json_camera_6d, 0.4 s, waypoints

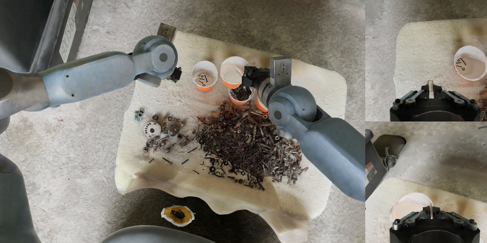R 170 -143 1205, -19 -39 90, 98 -10 17, 5. L -43 -127 1274, 6 4 100, 95 31 -7, 10. Camera 1302, 0 -27 -96
{"right": {"position": [0.170, -0.143, 1.205], "rotation": [-0.023, -0.916, -0.401, 0.981, -0.097, 0.166], "gripper": 0.005}, "left": {"position": [-0.043, -0.127, 1.274], "rotation": [0.309, -0.951, 0.023, 0.949, 0.307, -0.070], "gripper": 0.010}}

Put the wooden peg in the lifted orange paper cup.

{"right": {"position": [0.170, -0.143, 1.205], "rotation": [-0.023, -0.916, -0.401, 0.981, -0.097, 0.166], "gripper": 0.000}, "left": {"position": [0.011, -0.144, 1.191], "rotation": [0.689, -0.715, -0.114, 0.688, 0.696, -0.208], "gripper": 0.002}}
